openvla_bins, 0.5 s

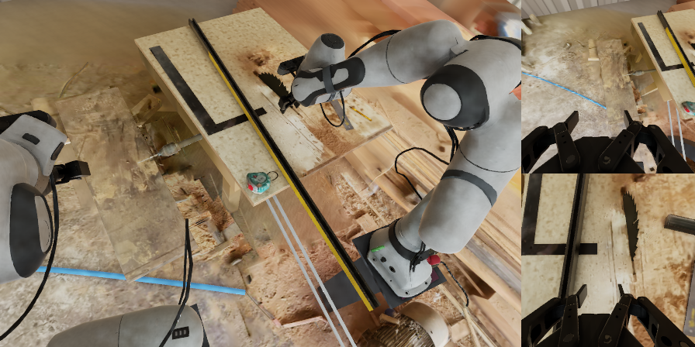R 109 -248 1180, -26 34 90, 83 -40 39, 62. L -415 14 629, -30 6 95, 91 -26 31, 88. Camera 992, 12 -51 -85

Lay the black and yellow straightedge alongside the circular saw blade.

86 135 117 134 130 139 178 128 128 128 128 128 128 255
